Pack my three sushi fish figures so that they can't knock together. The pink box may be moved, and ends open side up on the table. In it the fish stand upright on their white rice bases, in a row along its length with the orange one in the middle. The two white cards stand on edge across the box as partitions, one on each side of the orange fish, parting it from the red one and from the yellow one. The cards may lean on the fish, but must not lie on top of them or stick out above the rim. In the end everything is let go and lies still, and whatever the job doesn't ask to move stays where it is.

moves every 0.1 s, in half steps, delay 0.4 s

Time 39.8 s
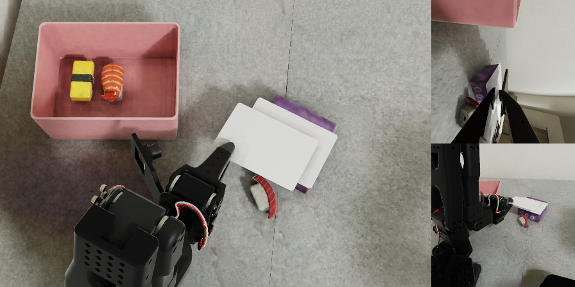C570 R503655309546522586510402520001

hold
hold
R500494498494500499499
R500484498490498497499
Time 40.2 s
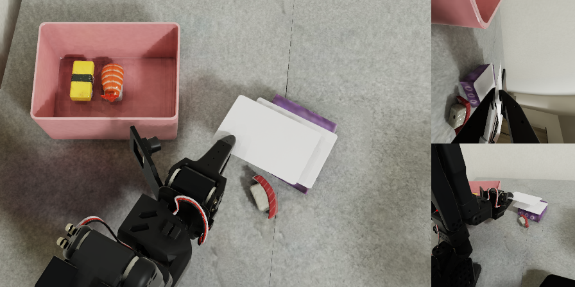C570 R503651309546522586509402519001

R502470500493498491499
R502466502491498491499
R502460502489496490499
R502454502488496486499
R500442502482492483499
R498438502474488484499
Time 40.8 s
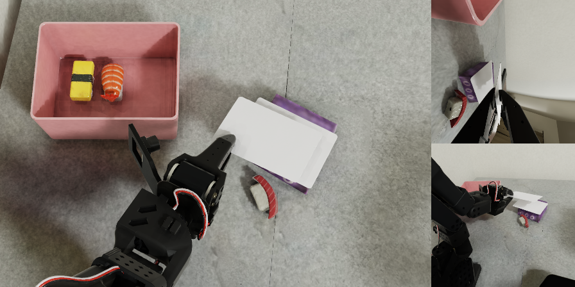C570 R503649309545529584508405529001

R483438506462474479499
R468446510449460475499
R451468516445446474499
R437492518441434474499
